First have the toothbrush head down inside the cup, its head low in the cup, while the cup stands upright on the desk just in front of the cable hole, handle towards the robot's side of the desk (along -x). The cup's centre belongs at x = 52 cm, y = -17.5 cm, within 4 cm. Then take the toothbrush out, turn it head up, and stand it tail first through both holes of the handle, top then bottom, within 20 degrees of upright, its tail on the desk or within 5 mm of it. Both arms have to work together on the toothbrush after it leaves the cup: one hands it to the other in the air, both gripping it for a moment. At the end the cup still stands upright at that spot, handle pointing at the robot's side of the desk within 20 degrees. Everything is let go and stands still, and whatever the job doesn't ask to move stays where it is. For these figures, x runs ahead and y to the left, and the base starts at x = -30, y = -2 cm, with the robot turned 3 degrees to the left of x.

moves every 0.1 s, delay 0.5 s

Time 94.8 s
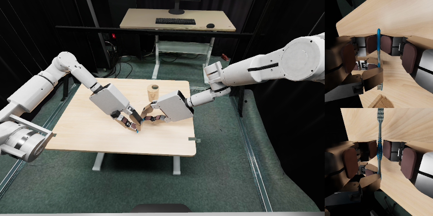C549 R475671386422560518557580480022e575539320 L471670367557580481424560525015e377599314 E500548

hold
R500500500500500500496
hold
R500500500500500500506
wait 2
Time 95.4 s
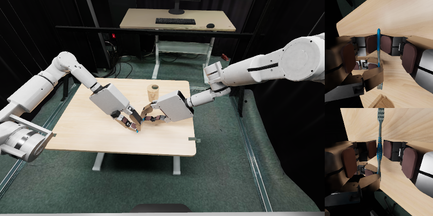C549 R475671386422560518557580480022e575539320 L471670367557580481424560525014e377599314 E500548

hold
hold
hold
hold
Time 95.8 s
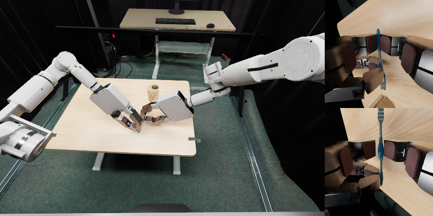C549 R475671386422560518557580480016e575539320 L471669366557580481424560525014e377599314 E500548

hold
R504497500500500500530 L500500500501499503538
R508494498500500500530 L499500500501497506538
R515488498500500500507 L497500501502495511510
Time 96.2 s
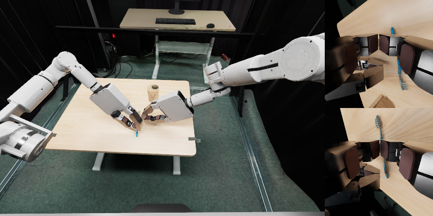C549 R475671386422560518557580480017e575539320 L471669366557580481424560525014e377599314 E500548

R520484497 L496500501503493516500
R524481496 L497500501504492519500
R527479495 L497501501504491521500
R523482497 L497504501504491521500e526474515
R518485498 L497507501504492520500e532474514
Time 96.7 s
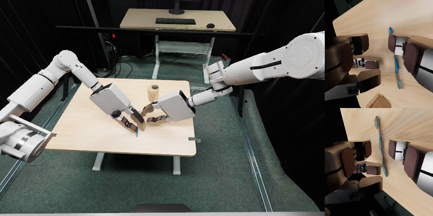C549 R478669385422560518557580480046e576536319 L470670367552584484419554521052e378598315 E500548

R513490498 L497507502504494517500
R509493500 L499506501503494514500
R504497500 L500504500502496509500
L501502500501498505500
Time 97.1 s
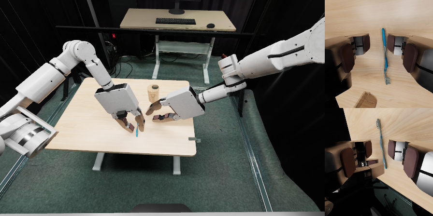C549 R488661383422560518557580480047e582528318 L468671367526596494404527510051e386592319 E500548

hold
hold
hold
hold
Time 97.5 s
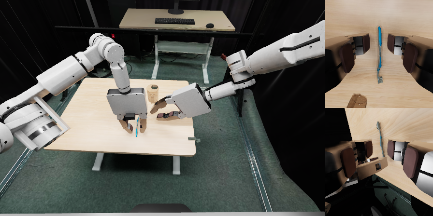C549 R493657383422560518557580480044e585523318 L467674368503600500400503501051e398584323 E500548

hold
hold
hold
hold
